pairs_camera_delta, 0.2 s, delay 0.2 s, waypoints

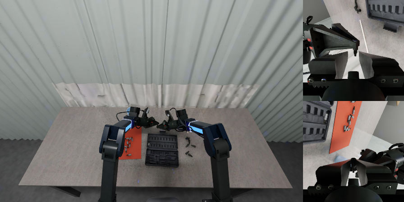R 48 178 962, -87 21 44, -49 -32 -81, 11. L 36 156 967, 86 17 48, -51 34 79, 22. Camera 1016, 0 -67 -74

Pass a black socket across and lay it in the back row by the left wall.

R: position x=+0 y=+0 z=+0 rotation rx=+0.5 ry=-0.1 rz=-0.2 grip=-11 | L: position x=-1 y=+2 z=+3 rotation rx=-0.6 ry=+0.3 rz=+0.3 grip=-22
